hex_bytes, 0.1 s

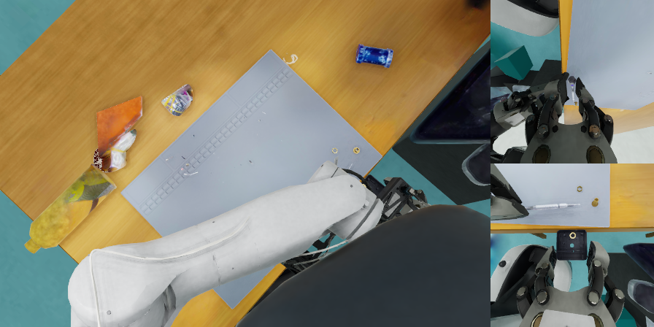R 243 1045 98, -57 65 51, 66 -1 75, 62. L 138 1010 76, 4 100 3, -80 1 60, 12. Camera 1044, 0 99 16, 100 0 0

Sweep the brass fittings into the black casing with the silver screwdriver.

80680A805800800800D2B7E98777FD80381A82DFFF
